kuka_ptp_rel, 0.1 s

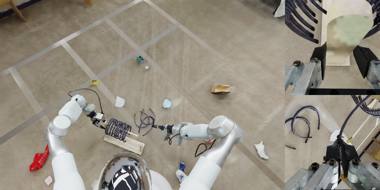R joints 38 55 -135 91 -31 -8 33, 458 -123 224, 31 71 -64, -16 70 70, 4. L joints -14 -60 101 -35 -62 -34 74, 456 232 164, -33 -56 -76, -93 34 16, 38. Camera 57 -30 1510, 45 0 -89, 3 -100 2

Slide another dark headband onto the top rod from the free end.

R: PTP_REL {A1 -0.48, A2 0.01, A3 -0.56, A4 -0.28, A5 -2.92, A6 -3.22, A7 1.30}
R: GRIP(0.0)
L: GRIP(0.0)
